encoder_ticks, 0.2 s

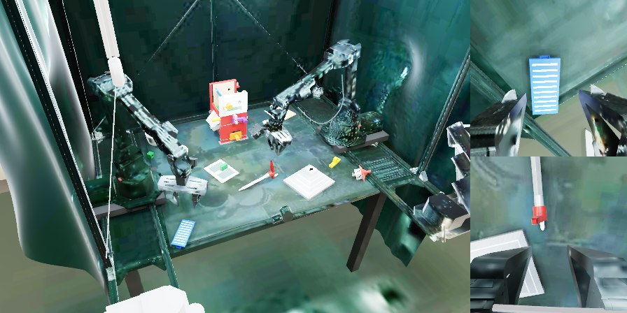R joints 13 12 9 1 64 11, -96 -63 127, -3 7 -100, 100 4 -3, 34. L joints -60 -11 41 3 59 -120, -229 331 109, 0 -6 -100, -54 -84 5, 54. Camera -1021 484 936, 73 -30 -62, -38 -93 0
2192,2183,2146,2060,2774,2170,34,1371,1926,2509,2084,2715,682,54

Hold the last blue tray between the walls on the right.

2212,2204,2129,2040,2763,2163,34,1323,1976,2493,2060,2697,668,55
